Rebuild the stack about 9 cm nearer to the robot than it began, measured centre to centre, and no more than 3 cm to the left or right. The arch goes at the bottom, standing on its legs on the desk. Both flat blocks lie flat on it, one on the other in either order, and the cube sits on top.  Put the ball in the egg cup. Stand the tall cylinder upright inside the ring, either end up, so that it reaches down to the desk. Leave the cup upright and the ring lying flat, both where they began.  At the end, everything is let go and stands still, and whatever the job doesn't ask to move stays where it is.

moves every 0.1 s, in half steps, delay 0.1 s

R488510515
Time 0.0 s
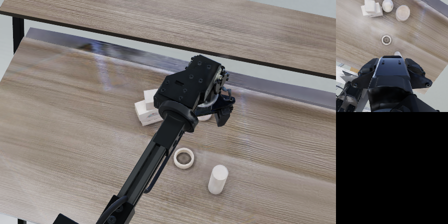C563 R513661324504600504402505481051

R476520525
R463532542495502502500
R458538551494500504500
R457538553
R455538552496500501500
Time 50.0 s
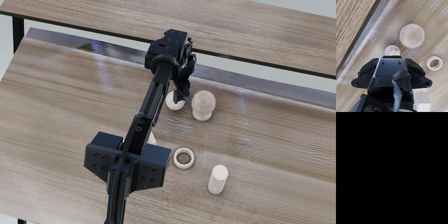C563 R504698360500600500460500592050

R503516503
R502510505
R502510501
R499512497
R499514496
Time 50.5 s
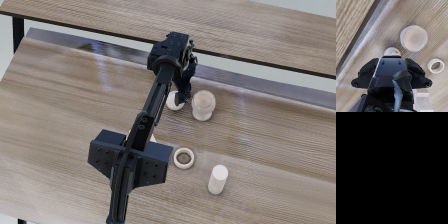C563 R504700361500600499459501591050

R499510497
hold
hold
hold
hold
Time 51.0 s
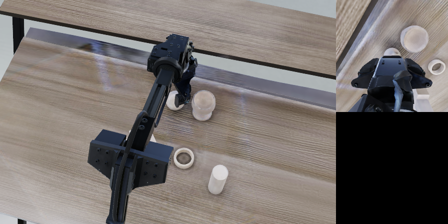C563 R504701360500600499459501591051

hold
R500518500
R499532497
R498530495
R499524497
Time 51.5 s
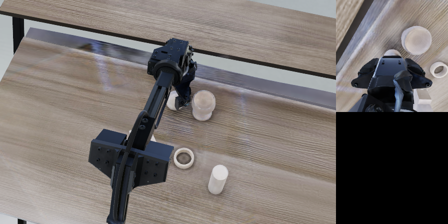C563 R504706360500600500458500591051

R500522500
R499522497
R499518497
R498516499
R500516500
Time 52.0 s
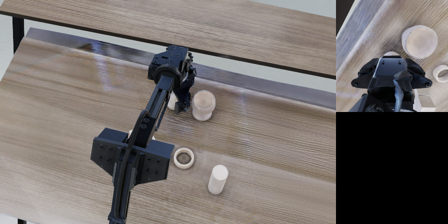C563 R504710360500600500458500591051

R498516499
R499514497
R499506497500498500460
R500500500500500500460
R499498502500500500460
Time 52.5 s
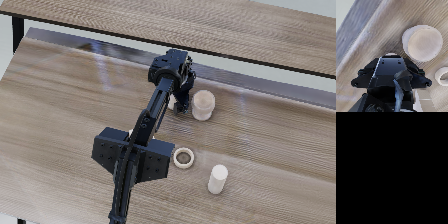C563 R504712360500600500458501591041

R500500500500500500460
R499498502500500500460
hold
R501478504
R501456509
R502432505502502501490
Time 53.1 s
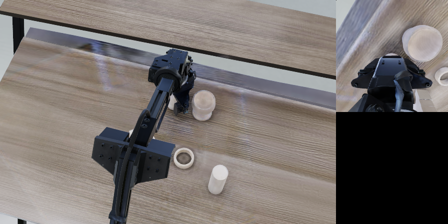C563 R504710360500600498458502591041

R503422497
R515404495504504499490
R525398494504506499490
R544428491504506499490
R554460488505504498490
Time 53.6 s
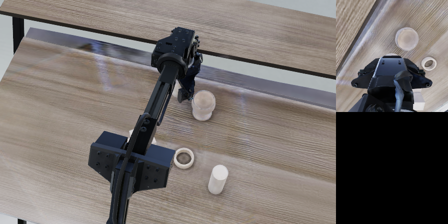C563 R508692359500600499459501591041

R539484487
R534494489
R529500489500502500490
R526502493
R522508493500504500490
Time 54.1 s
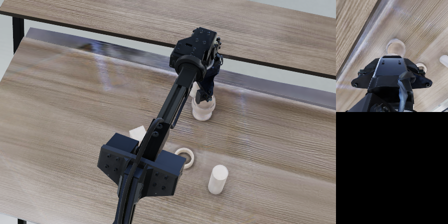C563 R516692356500600499462501592041

R514510497
R510512497
R510512497500502500490
R506512500
R503514499
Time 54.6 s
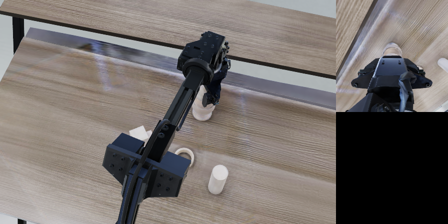C563 R519694356500600499463500593041

R500514500
R500508500
hold
hold
hold
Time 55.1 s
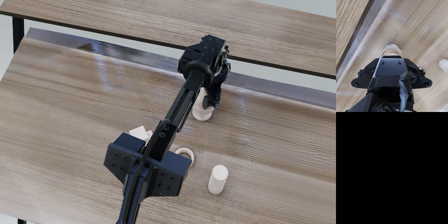C563 R518696355500600499463501593041

hold
R500508500
R500514500
R500516500
R500512500
R500512500
R500514500
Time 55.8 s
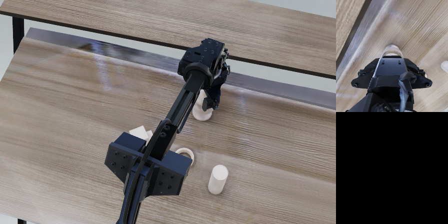C563 R519698356500600500463500593041

R498514499
R498508499500500500514
R500502500500500500511
R500500500500500500510
hold
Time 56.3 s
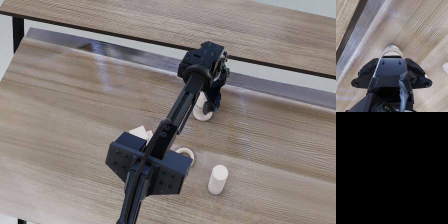C563 R519700355500600500463500593050

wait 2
R501480504
R503460510
R503454503500494500500
R503454497502486501500
R504462465500476500500
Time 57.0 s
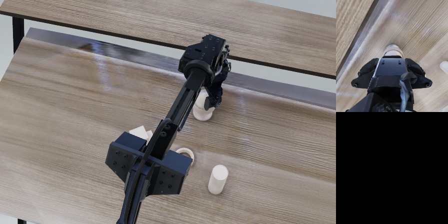C563 R519695355499600498458501591050

R508458443503470499500
R508468456503482499500
R510476455504482499500
R507480441503472499500
R506482449503482499500
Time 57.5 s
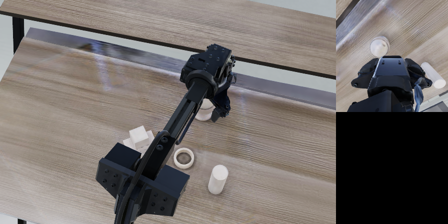C563 R520690343499600497437502578050

R510478450504480499500
R510482438503470499500
R510484455503484499500
R511484453503482499500
R509488440503470499500
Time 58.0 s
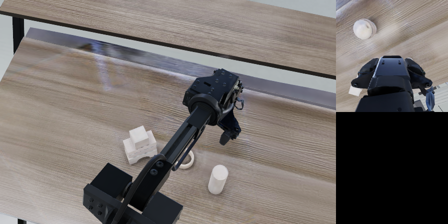C563 R521688331500600498422501563050

R508488456503482499500
R511486459503484499500
R508492456503474499500
R507494464503482499500
R508494471503482499500
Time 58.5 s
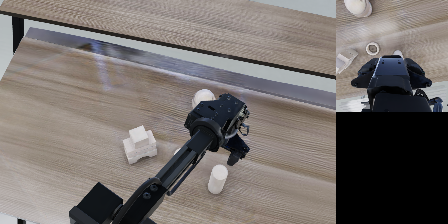C563 R523687319500600498410500543050

R507498470500476500500
R506498472503480499500
R505502481503482499500
R504506484502482501500
R502508488502482501500
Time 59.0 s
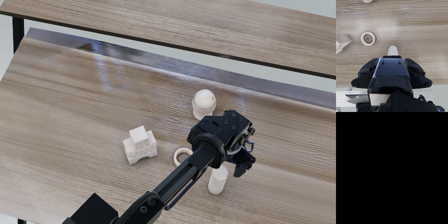C563 R524688314500600498403500526050

R501504492503488499500
R501506496503494499500
R501508498
R500508500
R498506499
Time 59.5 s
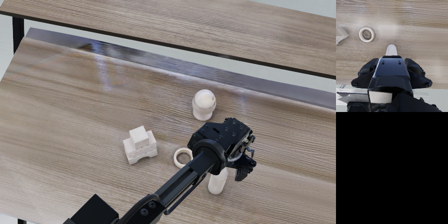C563 R524690313500600499402501520051

hold
hold
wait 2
R497514503
R494524504
R492522504
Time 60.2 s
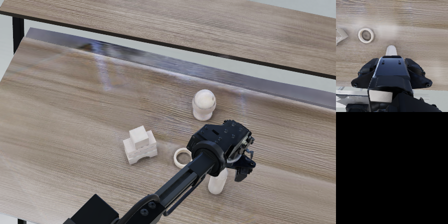C563 R524692313501600500402501520051

R495522502
R495520502
R497520501
R497514501
R496514501
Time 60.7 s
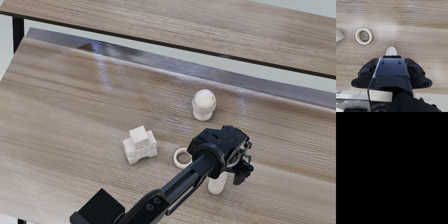C563 R524696313501600500402501520051

R496516501
R496518501
R497510501497500501460
R497504503497500501460
R497502503499498502463
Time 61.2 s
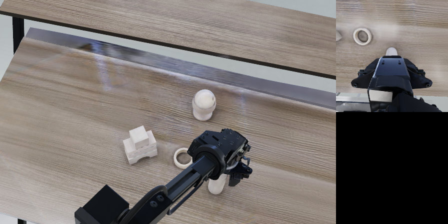C563 R524698313501600500402501521029

R497500501500498500472
R497500501497500501472
R497500503499500502472
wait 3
R500478506500498500490
R500456511
R481446527501494498490
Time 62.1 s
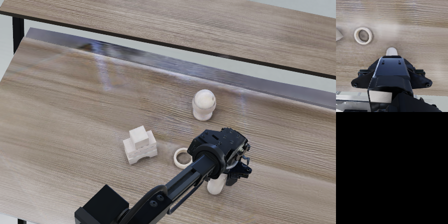C563 R524697313499600498402499520029

R460446539503490497490
R446454548503488497490
R449464547503488497490
R467476533501490496490
R473486526501492496490
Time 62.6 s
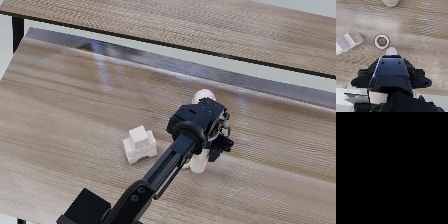C563 R514689322499600498401499511029

R473492526503494499490
R477494523501494498490
R484502515501494498490
R490510509
R495512507501498498490
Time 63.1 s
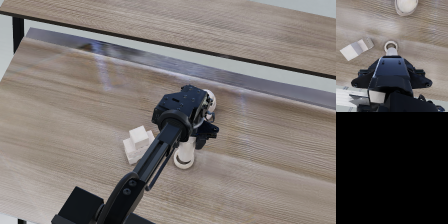C563 R509689326499600499400500507029

R497512503
R499510504
R499510504
R500514500
R500508500
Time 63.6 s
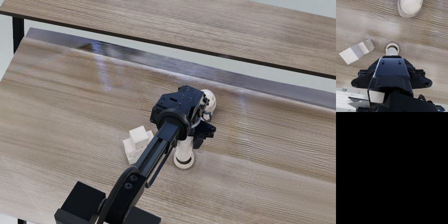C563 R508692328500600499400500506029

hold
hold
hold
hold
hold
R505504498
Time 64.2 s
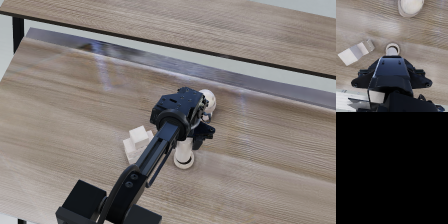C563 R508692328500600499400500507029

R508510496
R508512496
R507506498
R505504498
hold
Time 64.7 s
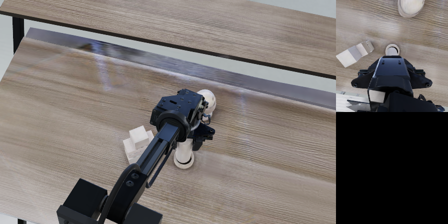C563 R508694328500600500400500507029

hold
hold
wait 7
R500506500
R500510500
R499514497
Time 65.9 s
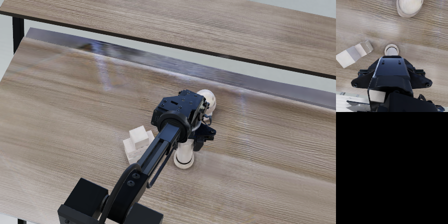C563 R508695328500600500400500507029

R498516499
R498510499
R498510499
R500514500
R498512499
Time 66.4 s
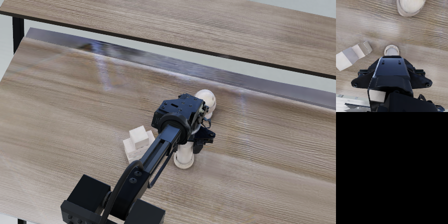C563 R509698328500600500400500507029

R498504499
hold
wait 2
R500500500500498500523
R500500500500498500523
R500500500500498500519
